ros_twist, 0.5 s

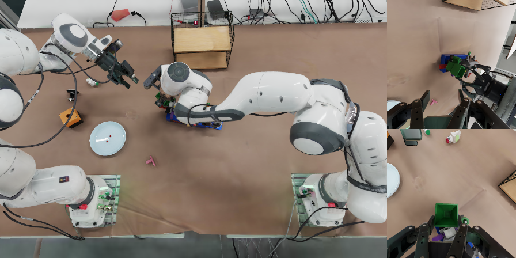R 419 185 152, 25 27 -93, 79 -61 3, 47. L 457 323 222, -38 -61 -69, 1 -75 66, 60. Camera -57 34 1055, 33 2 -94, -1 -100 -2

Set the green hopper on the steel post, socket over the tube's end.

right_twist: {linear: {x: -0.009, y: -0.012, z: 0.000}, angular: {x: 0.00, y: 0.01, z: 0.35}}
right_gripper: {position: 0.007}
left_twist: {linear: {x: 0.000, y: 0.000, z: 0.000}, angular: {x: 0.00, y: 0.00, z: 0.00}}
left_gripper: {position: 0.060}
